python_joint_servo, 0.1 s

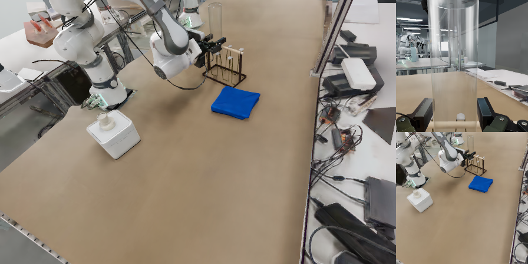R joints 12 13 -1 -143 118 102 -158, 502 334 236, 33 94 -1, 94 -33 0, 59. Camera 844 -537 645, -35 55 -76, 90 41 -11
arm.servo_j([0.214, 0.220, -0.024, -2.496, 2.063, 1.783, -2.752])
arm.gripper.move(0.059)

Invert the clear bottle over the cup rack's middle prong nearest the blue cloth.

arm.servo_j([0.212, 0.307, -0.024, -2.470, 2.077, 1.748, -2.810])
arm.gripper.move(0.020)
